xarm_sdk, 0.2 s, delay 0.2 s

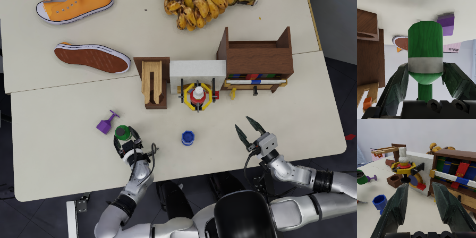R 263 -105 205, 91 41 -9, 41 -91 0, 38. L 330 262 109, 87 27 -42, -31 95 -2, 49. Camera 140 118 1106, 19 -4 -98, -21 -98 0
right.set_servo_cartesian([262.9, -105.4, 204.8, 178.3, -85.1, 25.9])
right.set_gripper_position(395)
left.set_servo_cartesian([329.7, 262.3, 108.5, -176.7, 65.3, -159.0])
left.set_gripper_position(510)

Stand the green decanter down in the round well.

right.set_servo_cartesian([262.8, -105.3, 204.8, 179.7, -85.0, 24.5])
right.set_gripper_position(406)
left.set_servo_cartesian([358.0, 215.7, 114.5, -179.5, 64.7, -171.2])
left.set_gripper_position(336)
